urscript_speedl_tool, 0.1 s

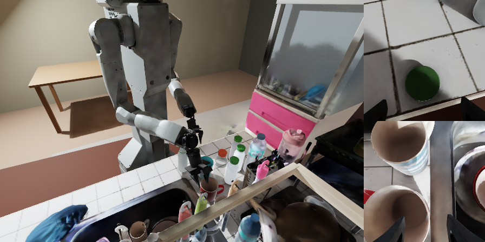R 95 693 508, 30 84 -45, -89 8 -45, 42. L 86 777 878, 15 69 -71, -98 0 -21, 74. Base. Camera 822, 0 56 83, 100 0 0

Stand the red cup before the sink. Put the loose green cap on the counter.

speedl(in_tool([-0.048, 0.020, 0.092, -0.03, -0.03, -0.01]), a=5) # right
rq_move(136) # right
speedl(in_tool([-0.009, -0.006, 0.115, 0.00, 0.00, 0.00]), a=5) # left
rq_move(43) # left
set_base([0.000, 0.000, 0.00])
